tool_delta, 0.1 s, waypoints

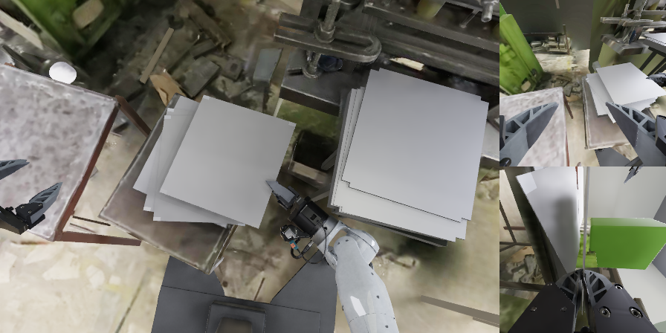R 51 764 164, -73 7 67, -5 -100 4, 2. L -395 582 134, 42 59 69, 85 1 -52, 79. Camera 837, 0 97 25, 100 0 0

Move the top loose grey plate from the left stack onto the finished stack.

R501506504498500500498
